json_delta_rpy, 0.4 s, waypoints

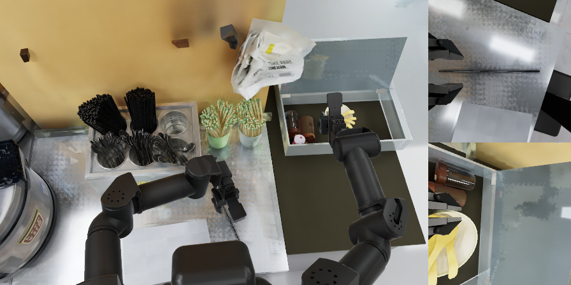R 661 -458 182, 74 -11 -66, -4 -99 12, 11. L 369 -65 88, -16 -6 -99, -32 95 0, 41. Camera -28 -10 1388, 45 -2 -89, -7 -100 -1

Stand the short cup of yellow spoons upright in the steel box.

{"right": {"position": {"x": 4.3, "y": -4.0, "z": -69.4}, "rotation": {"roll": -0.1, "pitch": 0.3, "yaw": -0.3}, "grip": 0.00}, "left": {"position": {"x": -0.6, "y": -0.7, "z": -0.1}, "rotation": {"roll": 0.0, "pitch": 0.0, "yaw": -0.1}}}
